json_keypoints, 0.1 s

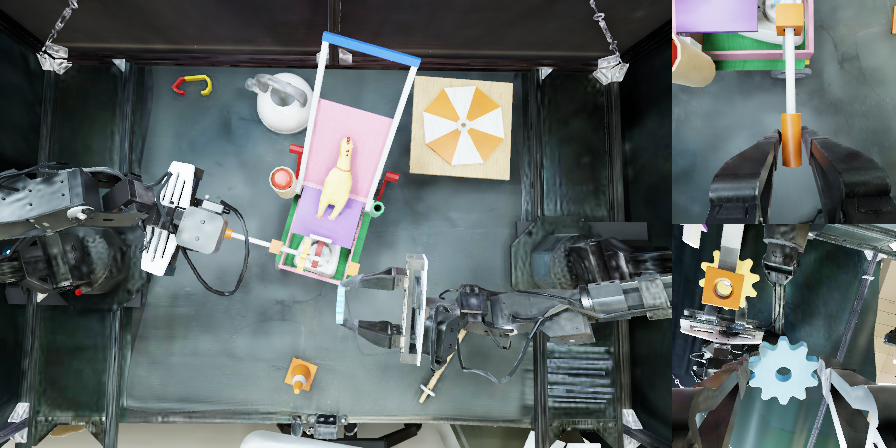R -53 -23 263, 5 99 -9, -97 2 -23, 50. L 51 177 220, -13 -48 -87, -97 25 0, 14. Camera 11 3 855, 8 -1 -100, 1 -100 2
{"right": {"points": [-58.8, -142.2, 274.0, -19.5, -23.7, 271.4, -87.3, -22.1, 255.0]}, "left": {"points": [65.6, 234.4, 323.8, 34.2, 181.1, 219.6, 66.9, 172.6, 219.6]}}

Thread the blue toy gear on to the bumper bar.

{"right": {"points": [-34.3, -130.5, 247.9, 21.1, -20.5, 245.9, -32.9, -7.4, 243.8]}, "left": {"points": [65.7, 234.8, 323.8, 41.0, 179.5, 219.7, 60.3, 174.5, 219.7]}}
